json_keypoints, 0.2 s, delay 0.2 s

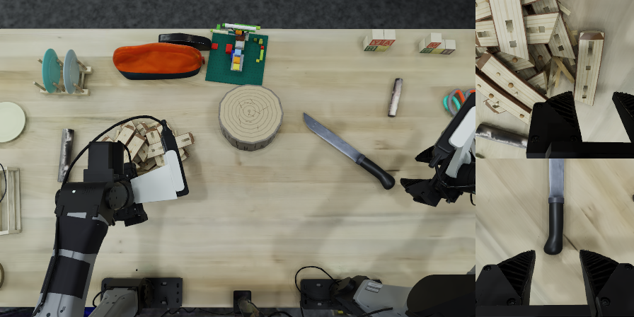R 295 -376 144, 28 38 -88, 80 -60 -1, 55. L 240 254 74, 12 1 -99, -96 -25 -12, 52. Camera 177 10 870, 19 0 -98, 1 -100 0
{"right": {"points": [261.3, -422.0, 250.2, 264.7, -353.6, 144.8, 324.6, -398.7, 144.1]}, "left": {"points": [226.0, 252.8, 193.5, 205.6, 244.8, 70.2, 274.4, 263.0, 78.4]}}

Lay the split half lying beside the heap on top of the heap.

{"right": {"points": [261.4, -422.0, 250.3, 264.5, -353.3, 144.8, 325.2, -399.0, 144.2]}, "left": {"points": [225.4, 246.1, 163.0, 210.7, 243.2, 39.4, 274.2, 259.9, 49.3]}}
